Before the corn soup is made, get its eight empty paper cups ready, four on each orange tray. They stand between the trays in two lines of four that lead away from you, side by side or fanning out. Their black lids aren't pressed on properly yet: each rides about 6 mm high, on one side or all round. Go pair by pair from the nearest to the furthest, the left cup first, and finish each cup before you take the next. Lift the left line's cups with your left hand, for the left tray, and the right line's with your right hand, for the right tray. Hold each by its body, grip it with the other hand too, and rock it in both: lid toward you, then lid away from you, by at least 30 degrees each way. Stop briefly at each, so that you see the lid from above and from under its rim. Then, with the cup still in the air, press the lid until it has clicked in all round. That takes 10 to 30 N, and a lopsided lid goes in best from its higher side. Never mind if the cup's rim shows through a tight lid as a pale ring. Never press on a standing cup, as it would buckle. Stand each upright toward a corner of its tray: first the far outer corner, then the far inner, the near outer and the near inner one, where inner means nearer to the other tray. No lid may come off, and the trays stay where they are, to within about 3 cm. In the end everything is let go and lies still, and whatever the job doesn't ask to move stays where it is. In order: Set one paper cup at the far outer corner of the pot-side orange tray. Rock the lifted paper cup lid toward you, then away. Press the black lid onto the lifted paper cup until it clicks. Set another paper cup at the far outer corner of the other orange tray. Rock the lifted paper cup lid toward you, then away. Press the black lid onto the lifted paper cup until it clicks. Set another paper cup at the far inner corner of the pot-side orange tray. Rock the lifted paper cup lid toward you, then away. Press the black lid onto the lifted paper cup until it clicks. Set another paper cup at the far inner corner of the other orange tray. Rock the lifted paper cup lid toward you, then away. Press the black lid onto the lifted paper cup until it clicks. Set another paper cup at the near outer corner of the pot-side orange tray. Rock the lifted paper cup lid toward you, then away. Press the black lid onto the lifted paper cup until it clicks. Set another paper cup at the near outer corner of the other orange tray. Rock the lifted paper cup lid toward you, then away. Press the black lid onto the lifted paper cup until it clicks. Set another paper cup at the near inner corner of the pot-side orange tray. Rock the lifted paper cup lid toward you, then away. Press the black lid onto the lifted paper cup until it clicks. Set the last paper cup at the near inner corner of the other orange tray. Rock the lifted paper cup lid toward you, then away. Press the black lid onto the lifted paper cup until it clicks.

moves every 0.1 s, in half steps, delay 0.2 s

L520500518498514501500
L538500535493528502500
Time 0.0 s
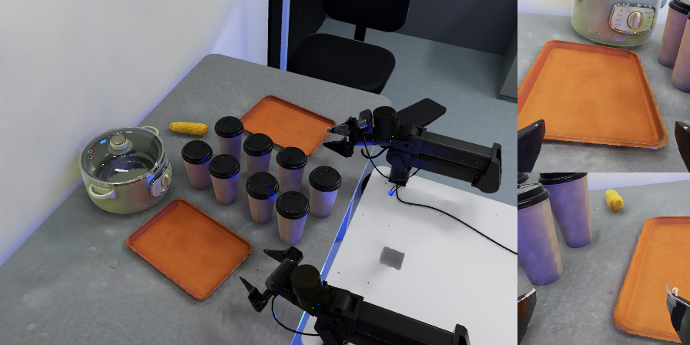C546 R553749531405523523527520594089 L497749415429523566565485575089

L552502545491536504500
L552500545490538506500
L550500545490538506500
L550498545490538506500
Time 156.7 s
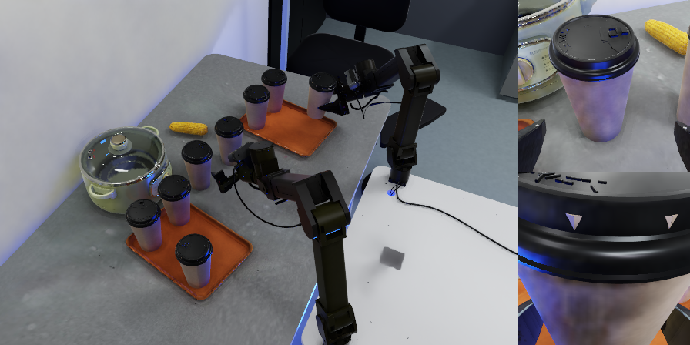C546 R550749575404527496495497600071 L475744495432541561568504574088

R511560505490516483490 L482490520515486504500
R512560501488514482490 L482494520514488504500
R513554499486512482490 L487482517514492504500
R513552499486512482490 L488478515515494504500
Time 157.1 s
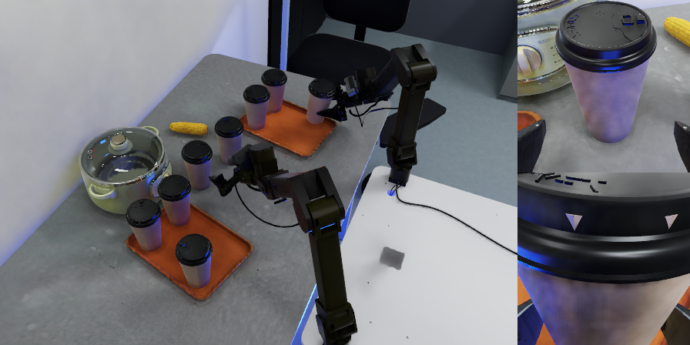C546 R550754576404526500499495600071 L473749496426540554560504580088

R513550499486512482490 L489478516516494502500
R513550499486512482490 L489484516514494502500
R513550499488512482490 L489484516514494504500
R513550499488512482490 L489486516514494504500
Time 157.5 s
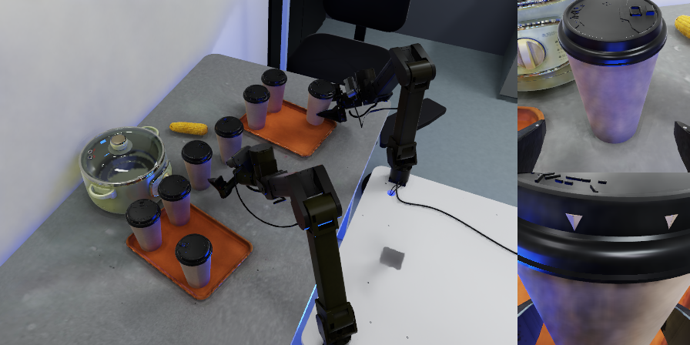C546 R550755576404527500499496600071 L471751497423539551557504582088

R513550499488512482490 L489484516514494504500
R513550497488512482490 L489476516514496502500
R513548497488512482490 L492472514514498502500
R513548499488512482490 L494472513514500504500
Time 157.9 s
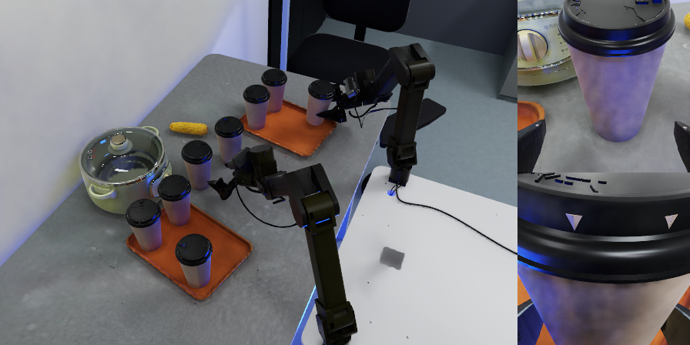C546 R550756577404526500499496600071 L470754497421539547553504585088

R513546499486512482490 L495474511512500503500
R510538501490512485490 L495474511512500503500
R508524502494508490490 L497474512512502503500
R505514504498504493490 L497478510510502503500
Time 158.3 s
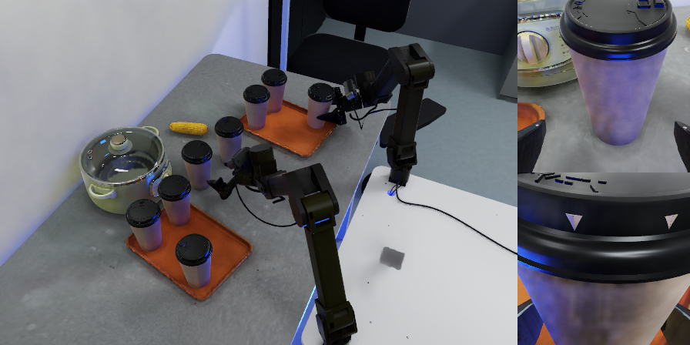C546 R551760576405532502502501600071 L470753498420538547552503585088

R501506502 L498484508506502500500
L500488506
L501494502
hold
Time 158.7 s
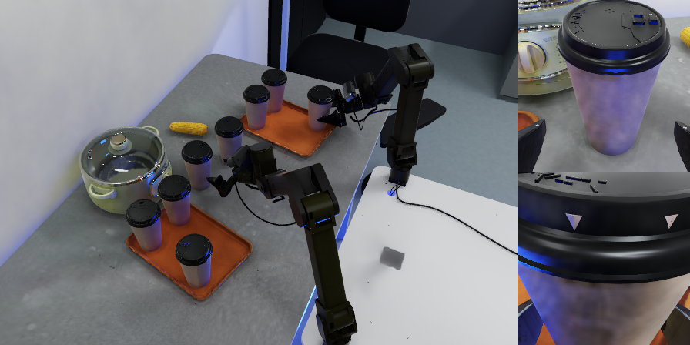C546 R552762576406534503504502600071 L470751499420535550553500585088

hold
hold
R500500500500500500518 L485514508
R501500498500500500518 L470528519
R500500500500500500515 L460538524
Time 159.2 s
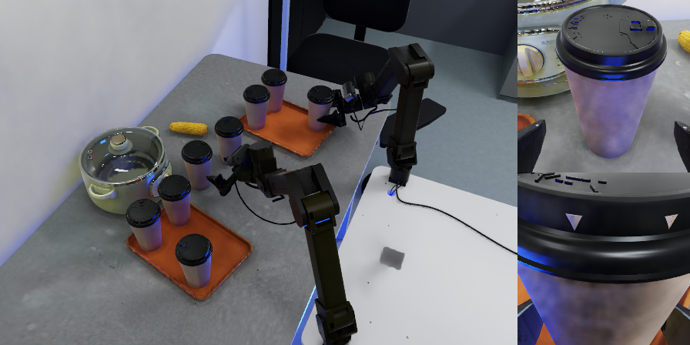C546 R552762576406534503504502600072 L470751500421535550553500585088

L458540524
R527490499 L460534526
R554480498 L459534528
R570472494 L462532525
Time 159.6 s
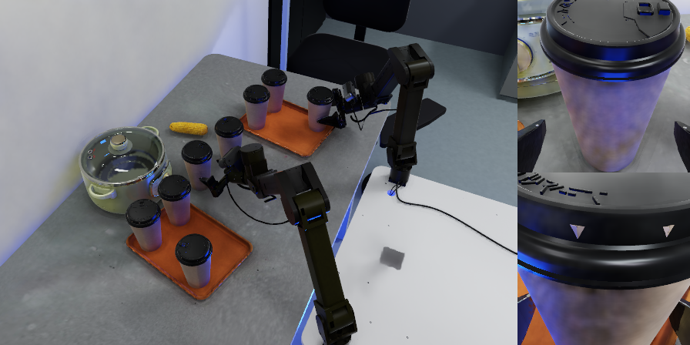C546 R552762576406535503504502600087 L463757504421536550553499585088

R570474488 L465528524
R552454485 L475518516
R531434486 L485512510
R518420486 L490510506
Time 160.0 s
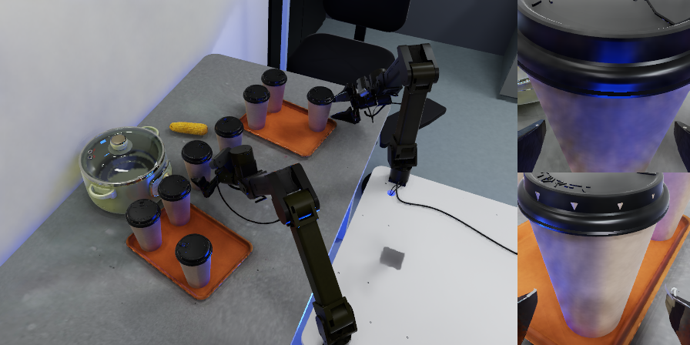C546 R566756577407536505506502600087 L456762508421535550553499585088

R511450489 L493510504
R505450489 L494510500
R502436494 L496510501
R501418496 L498510501
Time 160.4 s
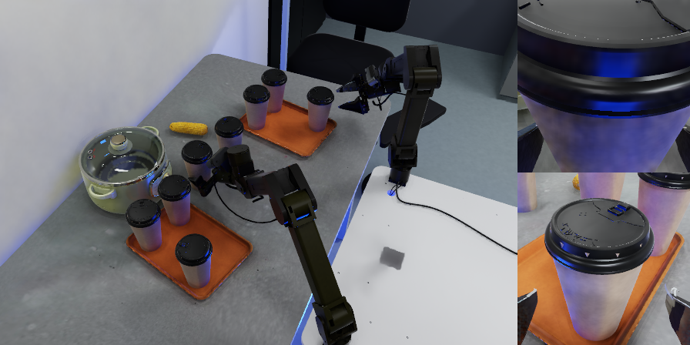C546 R568745576406535503504500600087 L455762509421535550553499585088

R500446494 L498508501
R494448484495500503500 L498508499498500501460
R487438478 L498508499498500501460
R484422475 L498506499499500502460
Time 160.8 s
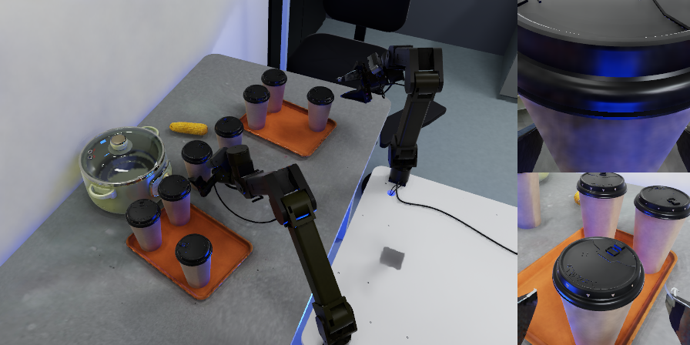C546 R568734576406535503503500600087 L454763509421535550553499585082

R491452481495502503500 L498504499500500500460
R483462471493502502500 L499504498498500499460
R474460458493502502500 L499506498498500499460
R479466469 L499504498
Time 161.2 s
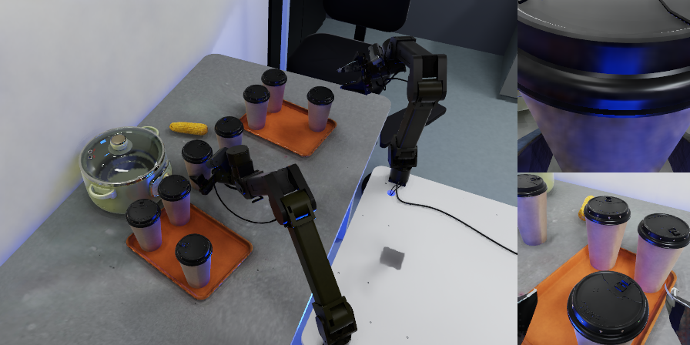C546 R566723572406535504503499600087 L454763510421534550553499585071

R479476469496496501500 L499490498
R474478460496488499500 L501476498
R469476452498484499500 L506450493
R474480458496486499500 L514422494
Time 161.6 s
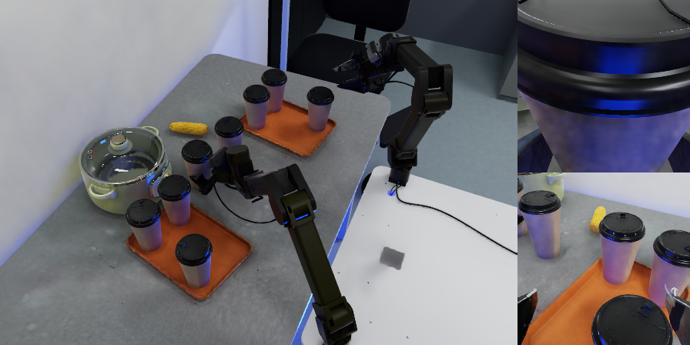C546 R561717565406534501501500600087 L454763510421535550553500585071

R478486461496486499500 L519404493
R486490474498492499500 L514432495
R480490468498488499500 L528448487
R471486455498484499500 L542448476
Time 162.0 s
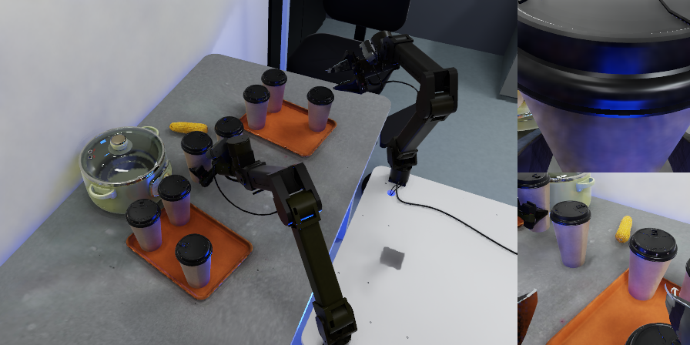C546 R556714558406534491491500600087 L456751508421536550553501584071

R477488463498486499500 L534446482
R477488463500486500500 L538446483508502502490
R469488452500482500500 L547458473504506501490
R462486442500480500500 L551452472504522501490
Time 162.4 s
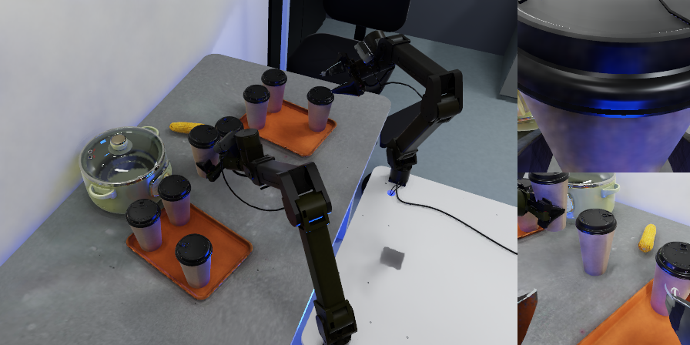C546 R552712550408534482481501598087 L462744505421536550554501584071

R462486442498480499500 L553448479508536502490
R461486444498480499500 L550452485508544502490
R462486442498478499500 L546454484506546502490
R461484444500478500500 L547452486506546502490
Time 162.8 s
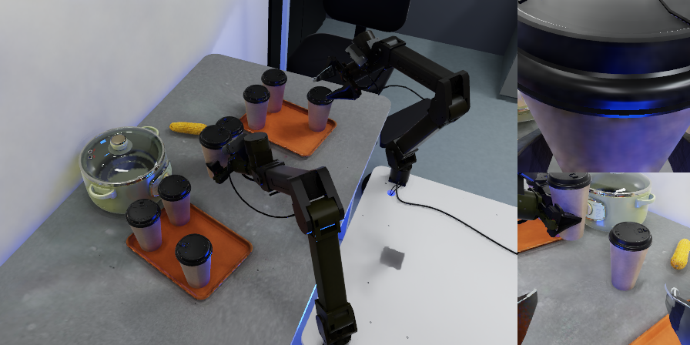C546 R545710539411534469467501594087 L471740499430537561566501575071

R461484444500480500500 L550454485506548502490
R461484444500480500500 L552456483506548502490
R459484445500480500500 L552458483505548504490
R459484445500480500500 L553458481503548503490
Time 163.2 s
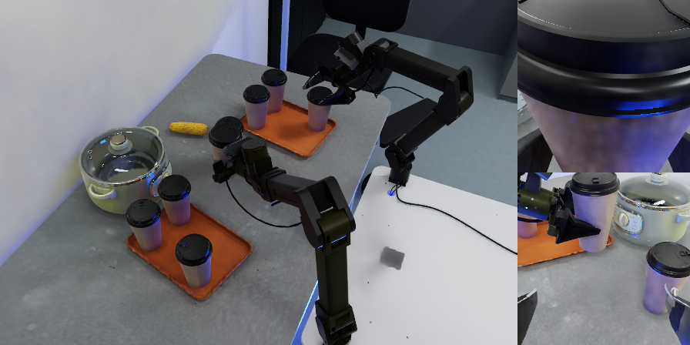C546 R538707528417534455452501588087 L479734495450537578584499554071

R459484443500480500500 L553458481503548503490
R461484444502480501500 L553460479504548501490
R461484446502480501500 L556462478504548501490
R461484446500478500500 L556462478504548501490
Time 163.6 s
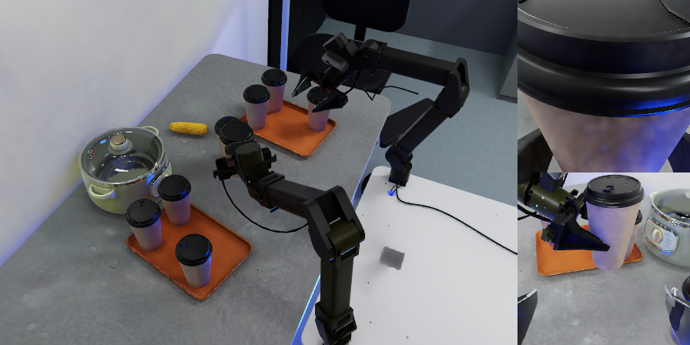C546 R530705515427534441438502578087 L488728490478536590597498524071

R459484443500478500500 L556460478504548501490
R463486446499480502500 L551460479505546504490
R468488456499484502500 L547462480505540504490
R474488466500488500500 L540466484503532503490
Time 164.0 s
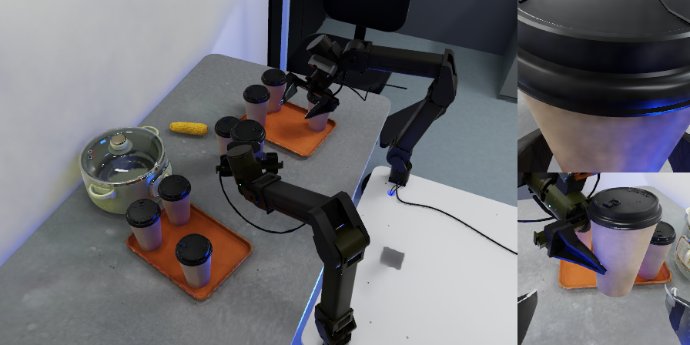C546 R523703505435534432428502569087 L495724487501537593600497500071

R484492481502494501500 L527474491504520501490
R488496484500494500500 L523476492506518502490
R488496484500494500500 L521476491506516502490
R486496482500494500500 L521474491505516504490
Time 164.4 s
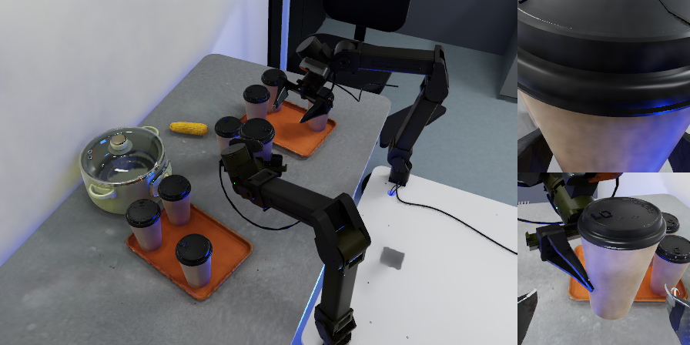C546 R519701499441534427423501563087 L501721484517536592598497483071

R490494485500494500500 L519478493503514503490
R489496489 L517478492504514501490
R491496489500496500500 L516478494504514501490
R491496489500496500500 L518480495504514501490
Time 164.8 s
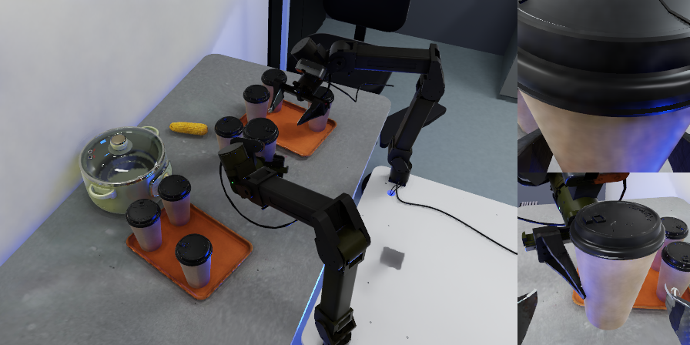C546 R517700495444534424420502560087 L503719483525536590597497475071

R491496489500496500500 L516482494504512501490
R494498492 L512484495504508501490
L509486498504504501490
L506486500
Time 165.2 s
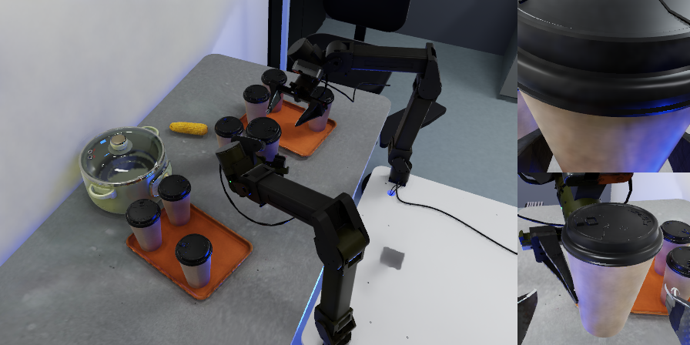C546 R516700494446534423418502558087 L505718482530536589595497470071

L506484500506504502490
L506484500506504502490
L506486502
L502490501
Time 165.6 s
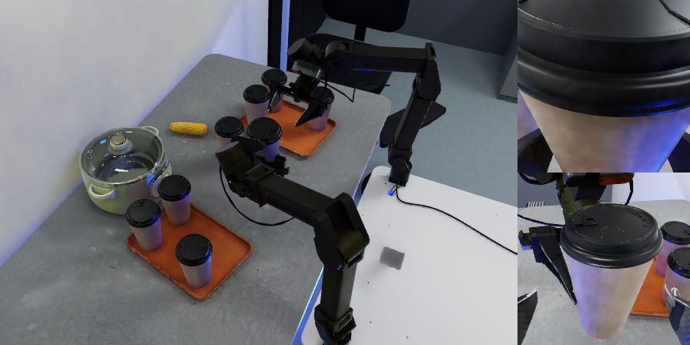C546 R516700493446534423418502558087 L505718482531535588595497468071

L502494501
hold
hold
hold
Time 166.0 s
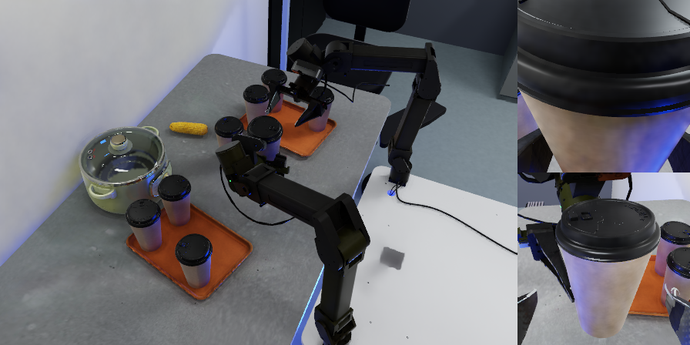C546 R516700493446534423418501558087 L505717482531534589595498468071

hold
R482512483
R464524463
R457528453
R462522457
R472514467
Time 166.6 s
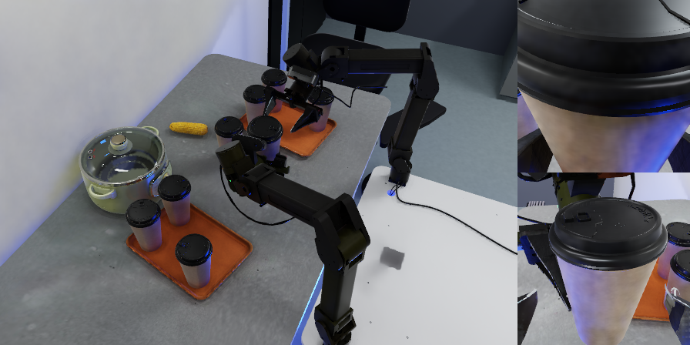C546 R512703489447534423418502557087 L505717482531534589595498468071

R476514475
R479512478
R484510481
R487508486
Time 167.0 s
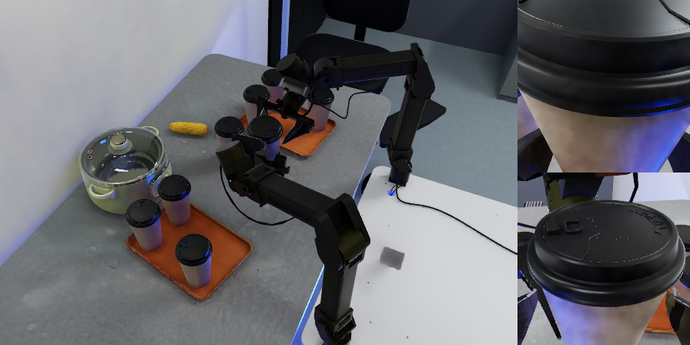C546 R506706482446534423418501557087 L505717482531534589595498468071

R489508489
R494506492
R497504497
R498502499500500500460
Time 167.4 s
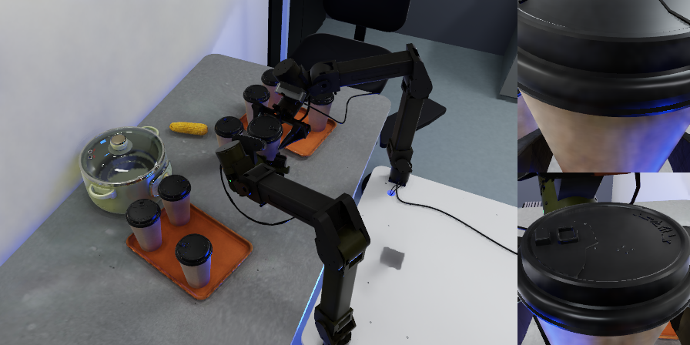C546 R504707479446534423418501558087 L505717482531534589595498468071

R498502499500500500460
R498502499500500500460
R498502499500500500460
R500502500500500500460
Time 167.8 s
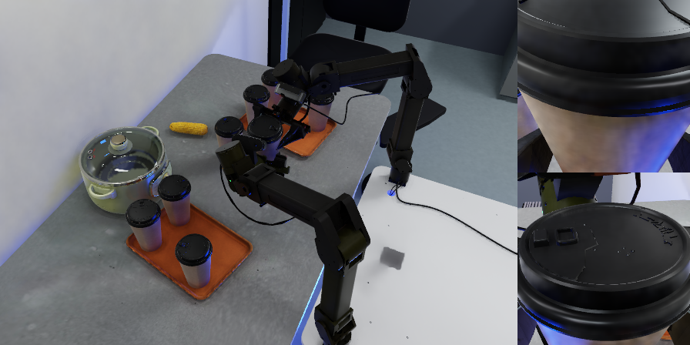C546 R504707479446534423418501558078 L505717482531534589595498468071

R501502498506500510490 L498500501504498509490
R502502499510500517490 L496500501507498519490
R502500499517500529490 L493496504514500531490
R504500499521500539490 L490496506521500539490
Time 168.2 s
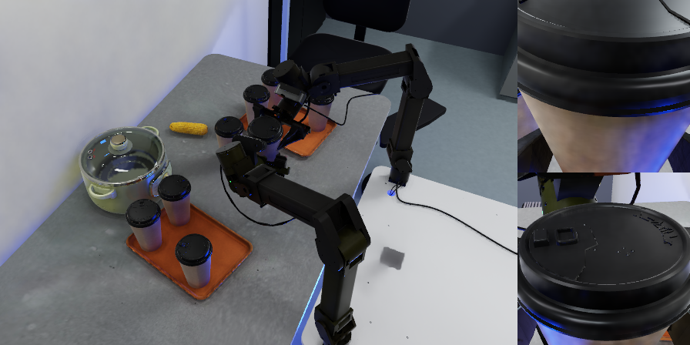C546 R504707479446533423418499557078 L505717481530534589595500468071

R504502499524500542490 L490496506521500543490
R504500499523500544490 L490494506523498544490
R504500499523500544490 L490492506523498544490
R502500501521500543490 L490492506521500543490
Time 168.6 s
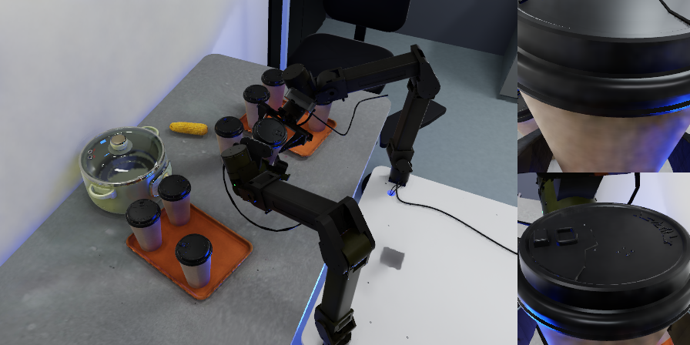C546 R505708478439529427421475556078 L504717482523530593592525469071

R502498501519500536490 L490488506519500538490
R502498501516500531490 L493490504516500531490
R502498501511500520490 L497494503511500520490
R502500501506500508490 L499496502506500510490
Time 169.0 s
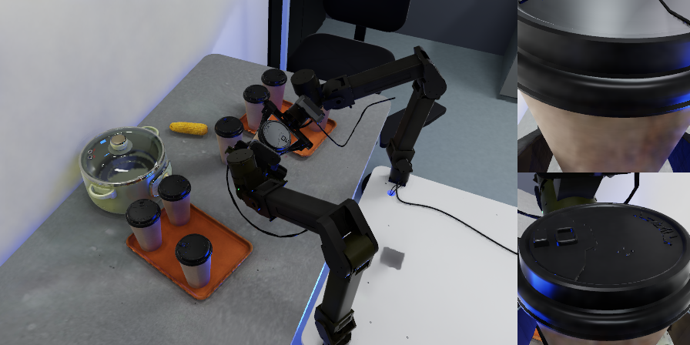C546 R506708478432521430431448551078 L502716483516523596582551474071

L502496501
hold
hold
hold
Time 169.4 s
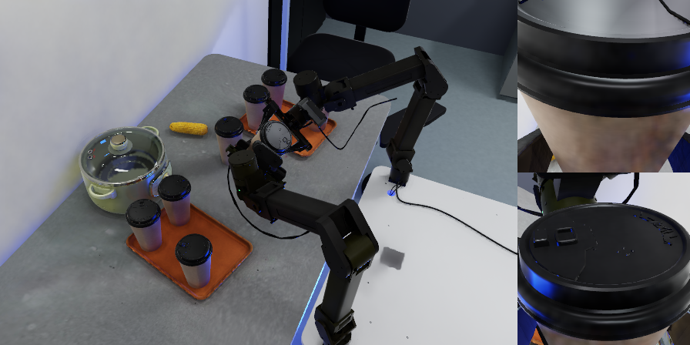C546 R506708478431520430433444550078 L502715483515521597580555475071

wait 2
R499502502494502486490 L502502499493500488490
R498502501486502474490 L504504499486500475490
R495500503481500464490 L505506497481500464490
R495502503478500459490 L507508496479500457490
R495504503477500456490 L509508496479500455490
R495502503477500454490 L509506496477500454490
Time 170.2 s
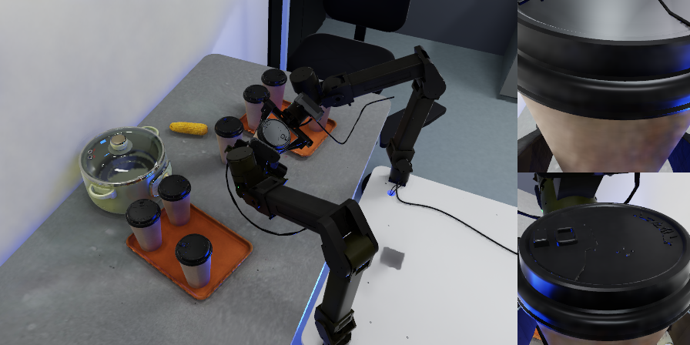C546 R505707478434525429426458553078 L503716483518526595587541472071

R495502503477502456490 L509504496477502454490
R498502501477502456490 L510502494479502457490
R496504501477500456490 L510504494479500455490
R496502501477500456490 L510500494479500455490
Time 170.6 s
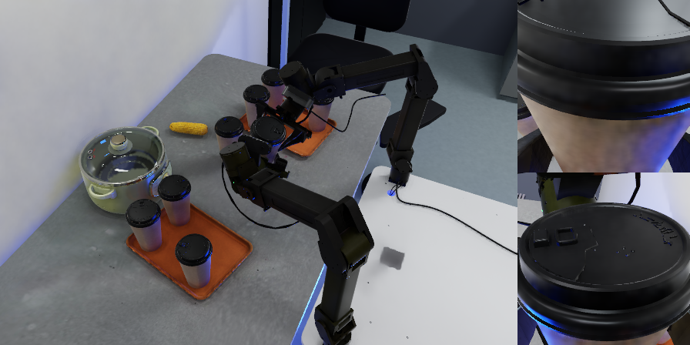C546 R504707479442532425419486557078 L504716482526532591594513468071

R495502503477502456490 L510498494479500455490
R495502503477502456490 L509498496479500457490
R495502503479500457490 L507496496479500457490
R495504503479500457490 L507496496479500457490
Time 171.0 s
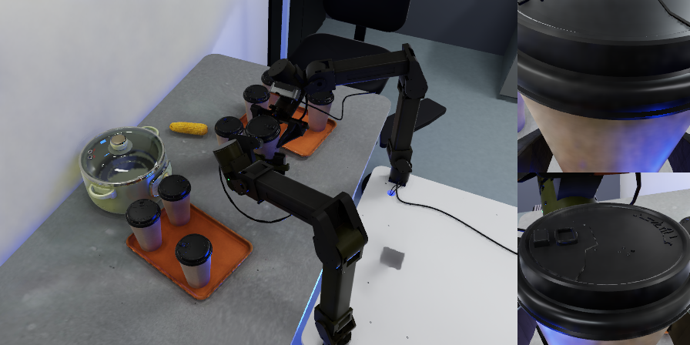C546 R504707479451536421419515557078 L506717481535536586594484469071

R496504501479502457490 L507496496479500457490
R498506501479502457490 L508498494479500457490
R498506501481502464490 L505498495481500464490
R498504501485500471490 L503498497485498471490
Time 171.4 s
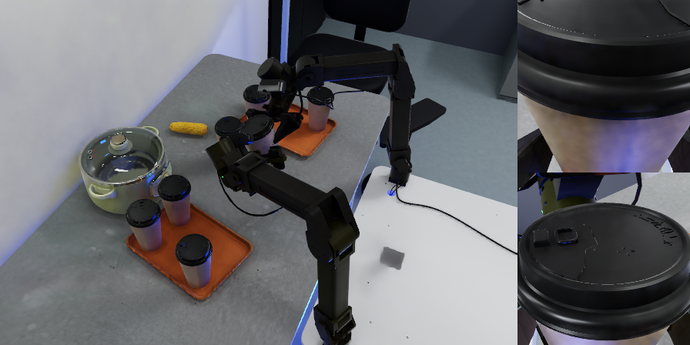C546 R502707480461537415428546553078 L508716480546536581584454473071

R496502499492500483490 L501498498492498483490
R498502499496500493490 L498498499496500493490
hold
R496502501
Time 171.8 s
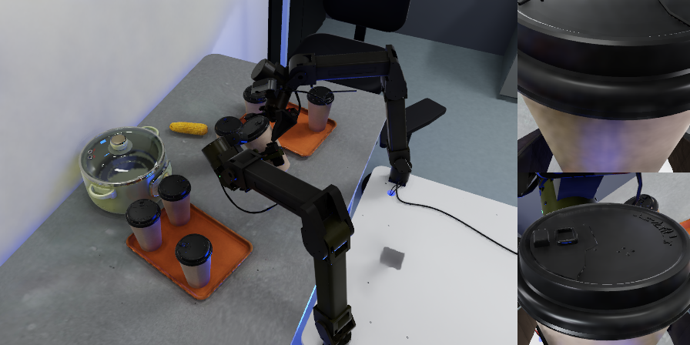C546 R502708480466536413434557549078 L509716480550536579578442477071

R496502501
hold
hold
hold
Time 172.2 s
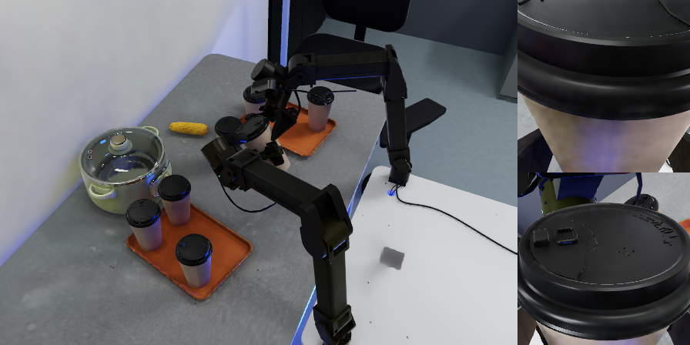C546 R502708480466535413435558549078 L508716480551536579578441477071

hold
hold
R501500498507500512490 L498500501507500512490
R502498499514500525490 L495502503514500525490
R505496497519500536490 L493500504521500537490
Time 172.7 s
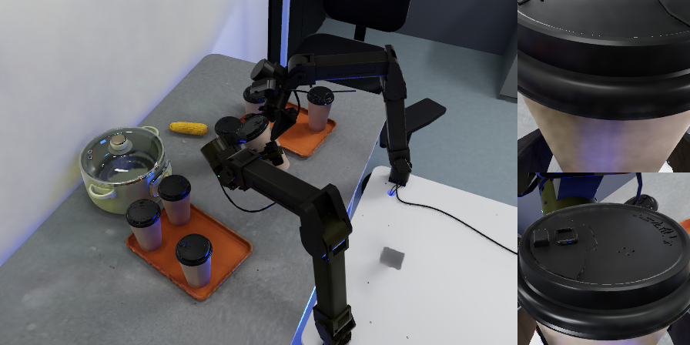C546 R502708480466535413435558549078 L508716480550536579578442477071

R505496497522500541490 L493500504522498541490
R504496499521500543490 L490500506523498544490
R502496499521500543490 L488498505523498544490
R502496499521500543490 L488496507523500544490
